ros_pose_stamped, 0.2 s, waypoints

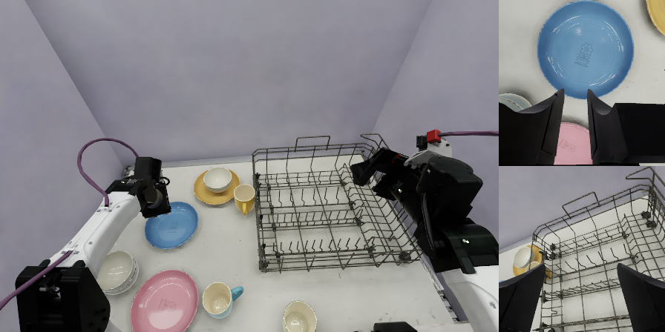R 325 -299 369, 97 -4 -23, -13 -92 -38, 88. L 397 296 159, 51 19 -84, 27 -96 -6, 27. Camera -44 15 812, 69 -3 -73, -7 -100 -3
right_pose: {position: {x: 0.3253, y: -0.2995, z: 0.3691}, orientation: {x: -0.765, y: 0.172, z: -0.611, w: 0.110}}
right_gripper: {position: 0.0882}
left_pose: {position: {x: 0.3969, y: 0.2960, z: 0.1586}, orientation: {x: -0.951, y: -0.122, z: -0.277, w: 0.064}}
left_gripper: {position: 0.0271}

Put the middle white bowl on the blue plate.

right_pose: {position: {x: 0.3254, y: -0.2994, z: 0.3694}, orientation: {x: -0.765, y: 0.172, z: -0.611, w: 0.110}}
left_pose: {position: {x: 0.3611, y: 0.3138, z: 0.1627}, orientation: {x: -0.957, y: -0.119, z: -0.255, w: 0.070}}
left_gripper: {position: 0.0276}
